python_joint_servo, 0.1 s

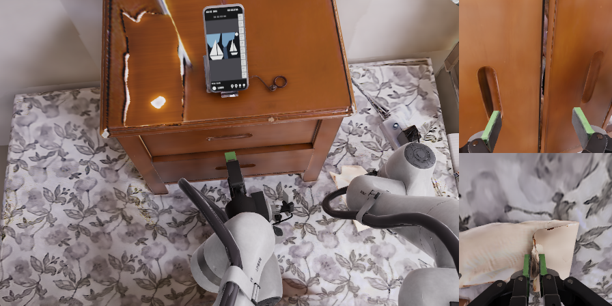R joints -15 16 8 -140 4 152 60, 466 -361 33, -6 8 -100, -93 -36 3, 9. L joints 38 -36 -76 -142 80 158 -40, 496 18 300, 92 18 -34, -33 -7 -94, 85. Camera 147 -17 1348, 34 4 -94, -1 -100 -4
right.servo_j([-0.267, 0.286, 0.137, -2.436, 0.069, 2.647, 1.044])
right.gripper.move(0.009)
left.servo_j([0.658, -0.624, -1.334, -2.474, 1.398, 2.754, -0.701])
left.gripper.move(0.085)

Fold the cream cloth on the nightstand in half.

right.servo_j([-0.246, 0.303, 0.120, -2.423, 0.035, 2.662, 1.085])
right.gripper.move(0.000)
